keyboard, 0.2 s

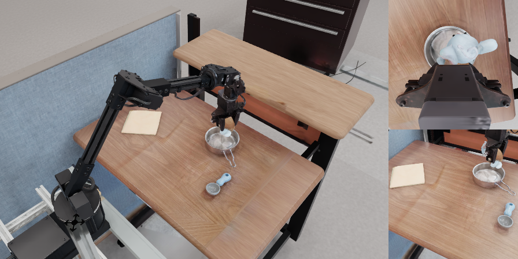R 88 643 692, -2 100 0, 87 1 49, 33. Camera 729, 0 69 72, 100 0 0

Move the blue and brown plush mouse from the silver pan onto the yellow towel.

> x7
